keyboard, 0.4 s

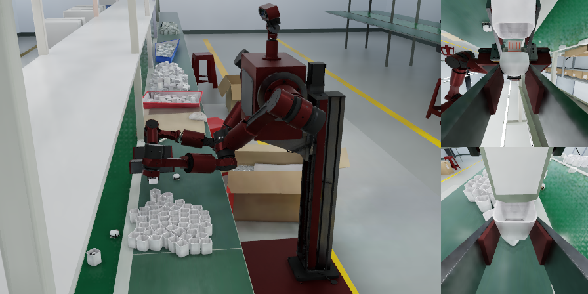R -266 780 1790, 11 47 -88, -99 0 -13, 34. L -264 712 1775, -12 26 96, -99 -1 -13, 26. Base. Camera 868, 0 34 94, 100 0 0

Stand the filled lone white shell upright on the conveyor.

R> x34 L> f4 w1 k1 x26
